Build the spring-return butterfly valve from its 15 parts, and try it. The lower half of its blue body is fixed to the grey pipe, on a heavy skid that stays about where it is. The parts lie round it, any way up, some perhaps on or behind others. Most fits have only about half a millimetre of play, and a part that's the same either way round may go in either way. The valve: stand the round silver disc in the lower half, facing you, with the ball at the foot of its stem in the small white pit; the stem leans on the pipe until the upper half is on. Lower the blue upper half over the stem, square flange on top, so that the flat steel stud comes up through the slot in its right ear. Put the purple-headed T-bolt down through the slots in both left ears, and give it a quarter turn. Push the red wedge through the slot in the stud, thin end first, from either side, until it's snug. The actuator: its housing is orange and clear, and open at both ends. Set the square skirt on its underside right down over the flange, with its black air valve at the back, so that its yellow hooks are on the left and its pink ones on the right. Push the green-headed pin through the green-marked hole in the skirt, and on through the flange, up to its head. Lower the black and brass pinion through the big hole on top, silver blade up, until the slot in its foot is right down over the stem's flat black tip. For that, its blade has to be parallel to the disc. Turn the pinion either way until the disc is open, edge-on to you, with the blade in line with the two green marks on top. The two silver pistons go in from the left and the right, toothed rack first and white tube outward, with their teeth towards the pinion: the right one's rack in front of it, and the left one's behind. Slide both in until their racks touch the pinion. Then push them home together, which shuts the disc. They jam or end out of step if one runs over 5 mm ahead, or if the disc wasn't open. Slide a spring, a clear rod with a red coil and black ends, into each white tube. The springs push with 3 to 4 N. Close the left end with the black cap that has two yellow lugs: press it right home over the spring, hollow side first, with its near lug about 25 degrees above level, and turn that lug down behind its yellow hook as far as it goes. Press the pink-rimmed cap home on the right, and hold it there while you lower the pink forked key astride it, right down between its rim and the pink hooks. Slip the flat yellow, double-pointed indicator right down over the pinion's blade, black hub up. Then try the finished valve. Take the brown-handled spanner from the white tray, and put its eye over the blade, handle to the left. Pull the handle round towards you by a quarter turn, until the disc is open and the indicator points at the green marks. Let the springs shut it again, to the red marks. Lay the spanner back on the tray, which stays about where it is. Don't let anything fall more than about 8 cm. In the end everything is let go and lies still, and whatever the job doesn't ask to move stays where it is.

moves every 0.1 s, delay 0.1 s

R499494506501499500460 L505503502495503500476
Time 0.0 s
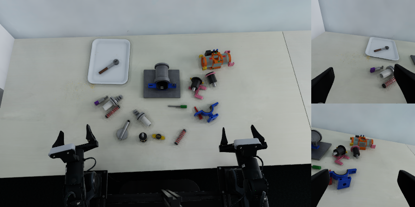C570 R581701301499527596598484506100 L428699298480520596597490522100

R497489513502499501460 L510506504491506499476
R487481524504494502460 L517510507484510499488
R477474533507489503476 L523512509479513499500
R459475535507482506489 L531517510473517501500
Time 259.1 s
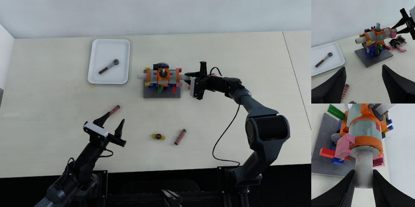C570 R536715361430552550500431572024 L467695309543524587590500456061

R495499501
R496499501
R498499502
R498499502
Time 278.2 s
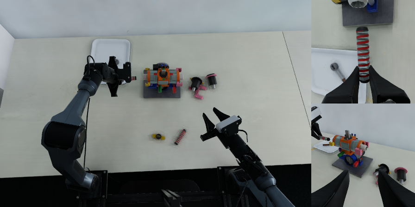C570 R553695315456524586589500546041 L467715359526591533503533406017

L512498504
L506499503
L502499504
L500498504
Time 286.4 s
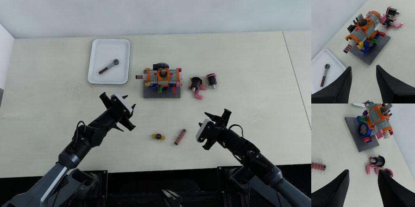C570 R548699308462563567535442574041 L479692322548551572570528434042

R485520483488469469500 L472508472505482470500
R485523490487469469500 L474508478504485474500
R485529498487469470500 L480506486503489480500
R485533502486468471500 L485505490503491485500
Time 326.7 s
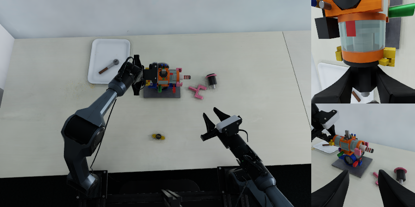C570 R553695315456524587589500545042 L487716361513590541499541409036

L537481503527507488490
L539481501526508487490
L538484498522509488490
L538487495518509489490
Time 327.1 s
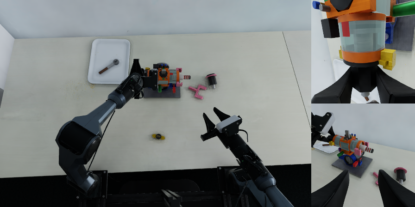C570 R553695315456524587589500545042 L487715362514579560499561420036

L537488494513510489490
L535490493509510490490
L532491493506509491490
L530493492505509493490
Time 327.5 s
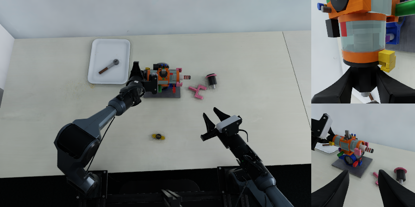C570 R553695315456524587589500545042 L487715362514571569500570428036

L529494492504509493490
L529495492504509493490
L500500500500500500490
L500500500500500500490
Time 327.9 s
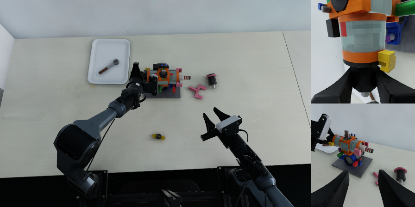C570 R553695315456524587589500545042 L487715362514568572500573431036

L503499500
L503500500
L503500500
L494500502499498501517
L486501504498496503517
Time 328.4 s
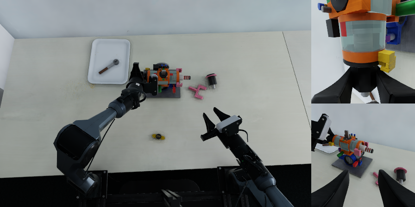C570 R553695315456524587589500545042 L487715362514568572500572431037

L487498501499497503514
L489496495499497503500
L487485482499497502500
L483474470499497502500
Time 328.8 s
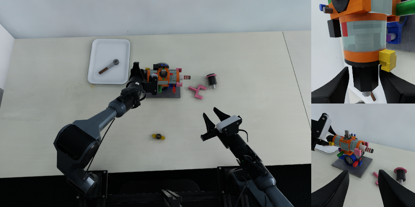C570 R553695315456524587589500545042 L487714361513569571499572431051

L486479474
L490490484
L491500492
L493503495
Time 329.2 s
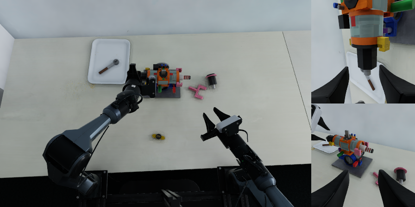C570 R553695315456524587589500545042 L485707356512569572500572431051

L493502495
L493502495
L495501497
L497501498
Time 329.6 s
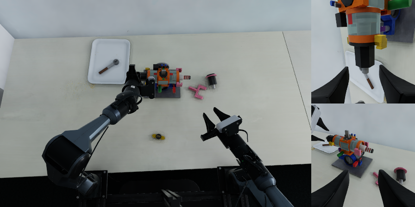C570 R553695315456524587589500545042 L484708355511570571500572430051

hold
hold
hold
hold
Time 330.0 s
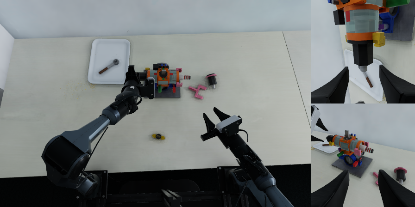C570 R553695315456524587589500545042 L483708354510570571500571430051

R504500507496504503540 L497495495498498495491
R509499514492508506540 L494491489497496490491
R515499524487514511530 L492483481495492481495
R520498532484519515511 L492478475494490474500
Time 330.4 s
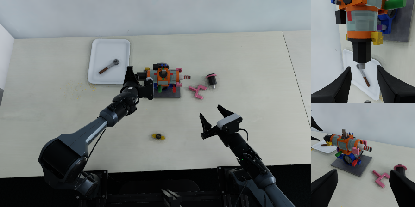C570 R555696317459527587591505541079 L482706351512571570506570428043

R524502537481524518500 L496472467494490466500
R527504540478528521500 L499468461495490461500
R527508539476529523500 L501470457497490458500
R526510537476530525500 L500472455499489457500
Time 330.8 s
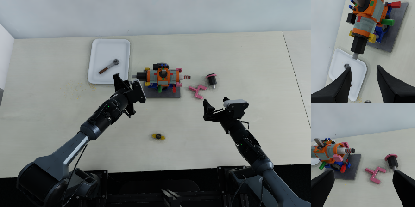C570 R561697329475541588595529513086 L481697339530567568538556427043

R523514533476530526500 L494480454501487457500
R520517530476530525500 L489486454502486458500
R517518526477531526500 L481495460503484461500
R514519523477531525500 L475501465503483463500
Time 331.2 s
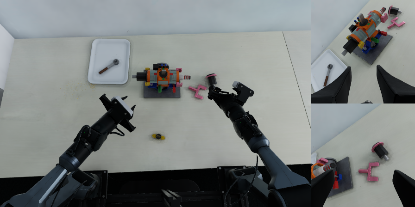C570 R568703341490561579582550471086 L479692321547549574569532435043

R510522520477531525500 L473505474503483468500
R507523518477531525500 L473506481503484473500
R503524515477531525500 L478504489503487480500
R499524513477531525500 L482502493502490485500
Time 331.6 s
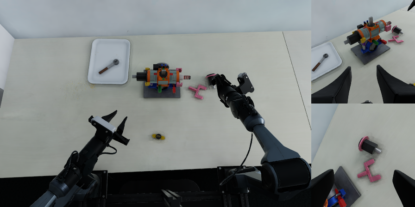C570 R571711349497578562551555434086 L470696310546531583586507449043

R495525511477531525500 L489498498503494491500
R491525509477531525500 L494497501502496496500
R487524507476530524500 L498495503502498498500
R484524506475530524500 L499495503
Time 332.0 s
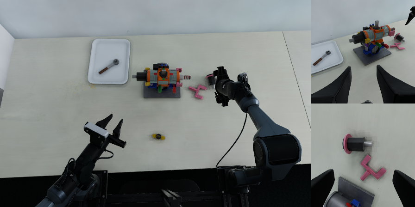C570 R570720353494591541510542410086 L467697308544526586589499455043

R482521504475528523500 L499495503
R480519502476526522500 L499495503
R481515500479522518500 L499496502
R482512500482518515500 L499498502
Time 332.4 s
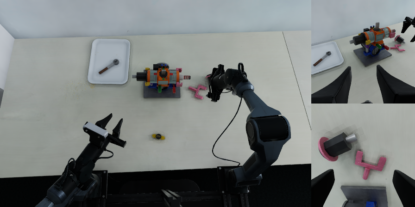C570 R565728355483597520474515405086 L467696309543524587590498456043

R485512500489511510500
R487513500494505506500
R490507500497501503500
R492502500
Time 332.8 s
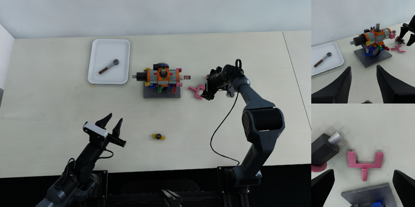C570 R562734355476597510461500408086 L467695309543523587590499456043

R493497501
R494496501
R494496501
R494496500
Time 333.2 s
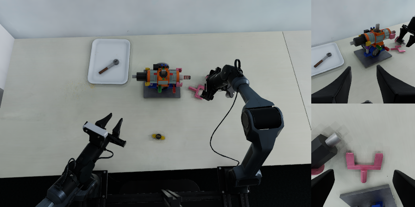C570 R562734356476597509462500408086 L467695309543523587590499456043

R495496500
R496498500
R498498499
R499499498
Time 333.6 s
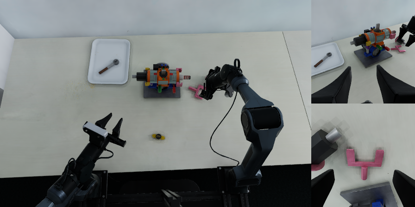C570 R560734356475596510462500408086 L467695309543523587590499456043

hold
hold
hold
hold
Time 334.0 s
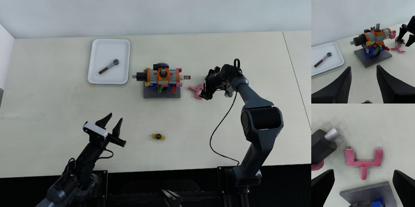C570 R560734356475596510462499408086 L467695309543523587590499456043

hold
R497510501
R494518501
R494521502
R496523502
R497521503
R498519503
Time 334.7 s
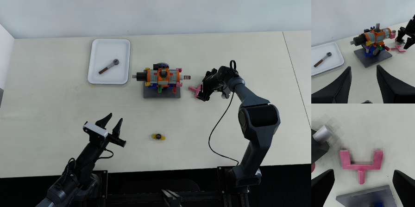C570 R558739356474596509462498408086 L467695309543523587590499456043

R499516502
R499515501
R500513501
R500513501
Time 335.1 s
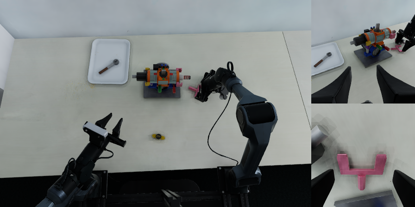C570 R557742356474596509462498408086 L467695309543523587590499456043

R499513501
R500512501
R501510501
R501507500
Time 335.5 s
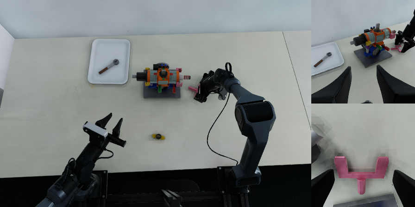C570 R556745357474596509462498408086 L467695309543523587590499456043

R502506500
R502506500
R502506500
R501505500
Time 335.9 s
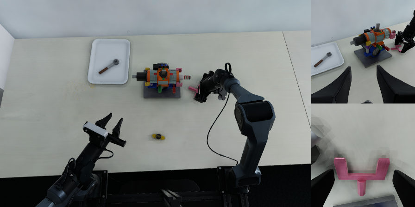C570 R556745357474596509462499408086 L467695309543523587590499456043

R501503500
hold
hold
hold
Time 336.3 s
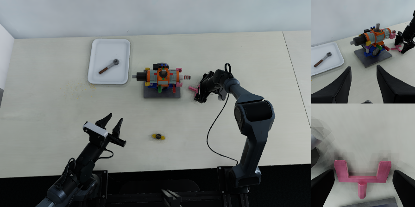C570 R557746357475596510462499408086 L467695309543523587590499456043

R500500499500500500460
R500500499500500500460
R500500499500500500460
R500500499500500500460
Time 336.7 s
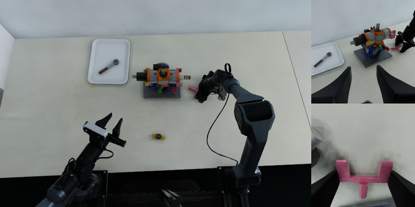C570 R557746357475596510462500408069 L467695309543523587590499456043

R500500499500500500460
R500500499500500500460
hold
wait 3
R501490499 L502499501497499496489
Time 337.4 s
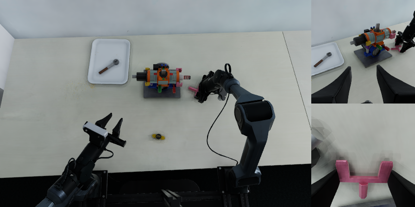C570 R557746357475596510462500408069 L467695309543523587590499456043

R503479498499501500490 L503498502493497491489
R502460493503498500490 L505497503488495484494
R500443490508494500490 L507496504484493479500
R499431481516488500490 L510495505479492473500
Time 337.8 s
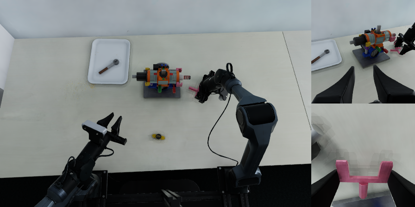C570 R556740355474596511463500407069 L468694310543525587590486460032

R498427472521484500490 L512494505476491469500
R491429467526478499490 L514494505475490467500
R484431467530474498490 L514495506474489466500
R468439481533471497490 L514494506473488466500
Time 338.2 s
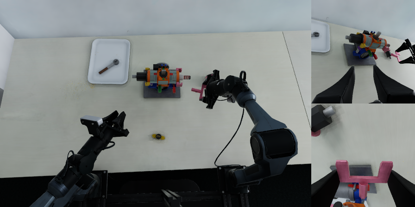C570 R555718344470592525482520404069 L471692312543531584582448477032

R456447494534470497490 L514493506473488467500
R443453506534469497490 L514493505473487467500
R436455511535469497490 L515493505472487468500
R434456511534472497490 L515492505472486468500
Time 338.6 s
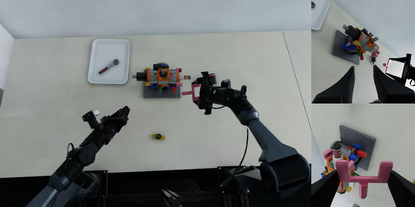C570 R540704339459581541516551416069 L476689315545538581557418506032

R434455510534474498490 L515492505471486469500
R443457508530479499490 L515492504472486470500
R451461506527483499490 L515492504472486471500
R464469505520489500490 L515492505472485471500
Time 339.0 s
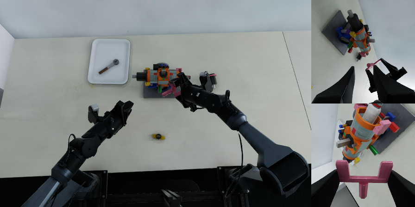C570 R519694338446568550540573445069 L480686318548545575521411540032

R473474505516492500490 L515491505471486471500
R484479506511496501490 L515491505471486472500
R492483507507499502490 L516491504471486472500
R496485508505501502490 L516491504469485472500
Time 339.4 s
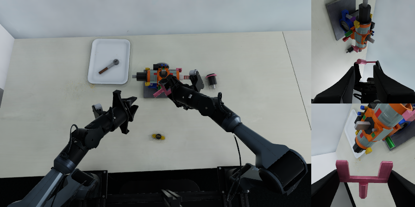C570 R511691337441562552546579459069 L485683320552551568485427566032

R497486508504501502490 L516490505469484472500
R497486508504501502490 L515490504471485474500
R498486508505501502490 L514492504472486476500
R498489506504501502490 L516499506479490481500
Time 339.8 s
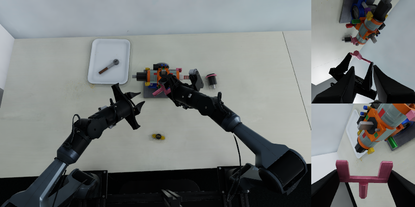C570 R511689338441560553545580460069 L490680323557556561454460579032

R499494503 L519504508484494486500
R499496501 L518508509492497493500
L516508510497499496500
L511504506
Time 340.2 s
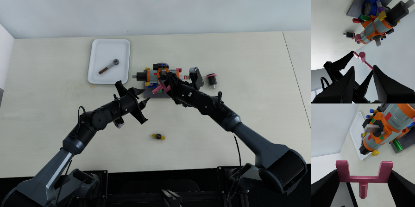C570 R511687339441558556544581462069 L495682326559558556443481580032

L507500503
L504498500
L503497499
L503498499
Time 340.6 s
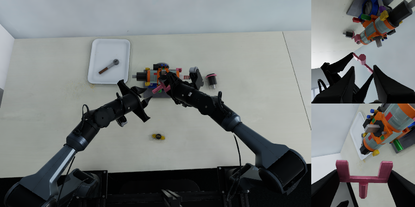C570 R510687339441558556544581462069 L496684327560557556443482580032

L503498499
L502499499
hold
hold
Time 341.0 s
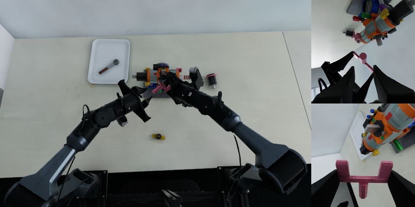C570 R510687339440558556544581462069 L497683327560556556443482580032

hold
hold
L507506505
L512511510499500501500
L512512512
